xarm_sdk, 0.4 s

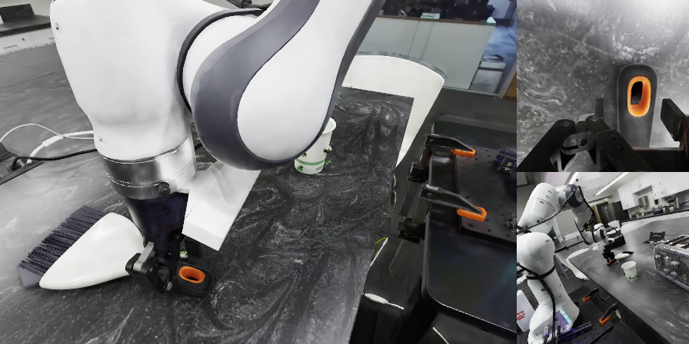R 510 395 27, -3 -2 -100, -13 99 -2, 58. Camera 305 581 385, 35 -73 -59, -90 -43 0
arm.set_servo_cartesian([510.3, 394.9, 27.3, -178.8, -1.8, -172.6])
arm.set_gripper_position(558)

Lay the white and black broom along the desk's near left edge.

arm.set_servo_cartesian([514.0, 398.7, 18.4, -179.7, -0.5, -172.6])
arm.set_gripper_position(563)
